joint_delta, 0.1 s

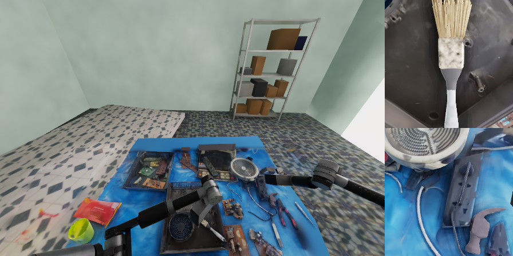R joints 166 -28 -165 -115 52 70 57, 606 -428 205, 64 0 -77, -1 -100 -1, 82. L joints -116 -112 157 -73 -17 103 -121, 460 -54 78, -1 0 -100, 75 -66 -1, 82. Torso joints 465. Base. Camera 138 1 820, 85 1 -53, 2 -100 0

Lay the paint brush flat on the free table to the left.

L500500500500500500500498 B500500500
